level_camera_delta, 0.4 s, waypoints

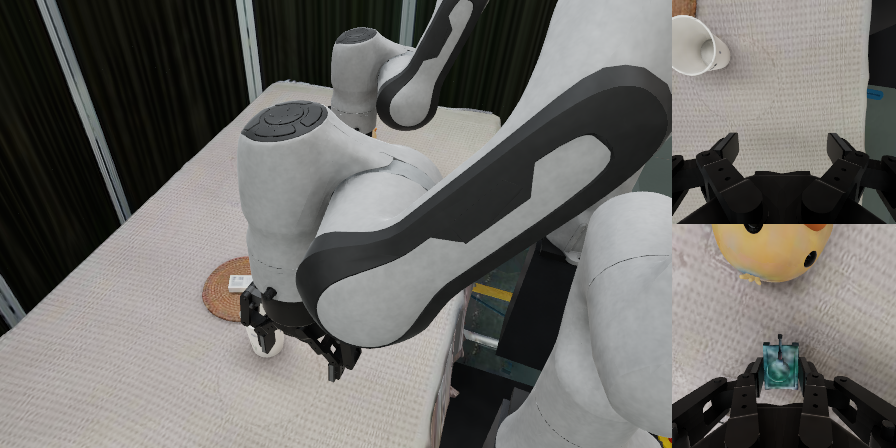R 37 638 849, 0 100 1, 100 0 8, 33. L -40 523 346, 0 100 -1, 90 0 -43, 85. Camera 692, 0 66 75, 100 -1 0

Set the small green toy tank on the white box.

R419473370500501500467 L500500500
